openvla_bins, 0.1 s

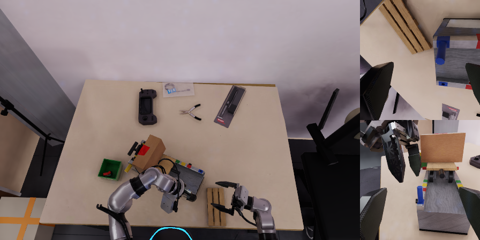R 138 281 870, -96 -21 20, 29 -79 54, 78. L 27 291 906, 48 45 76, -72 -29 63, 77. Camera 1099, -1 -48 -88

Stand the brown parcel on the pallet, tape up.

128 128 128 128 128 128 241 128 130 125 119 138 124 242
